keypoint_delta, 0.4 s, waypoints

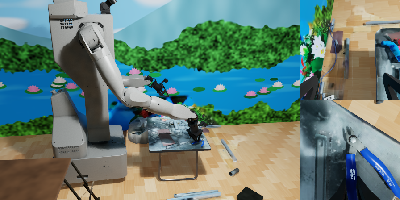R 331 911 1669, 27 94 18, 56 0 -83, 15. L 144 744 2199, 75 62 21, 15 15 -98, 89. Base. Camera 936, 0 34 94, 100 0 0

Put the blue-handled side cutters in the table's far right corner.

R500508501510499489494499513 B500500500
